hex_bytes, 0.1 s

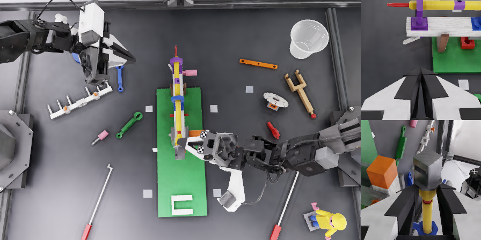R 2 686 156, -91 35 23, -37 -93 -2, 17. L -128 676 347, 82 58 2, 4 -1 -100, 0. Camera 800, -1 96 29, 100 1 0

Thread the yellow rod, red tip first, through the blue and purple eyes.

7AE808817800800800FFF800800800800800800FFF
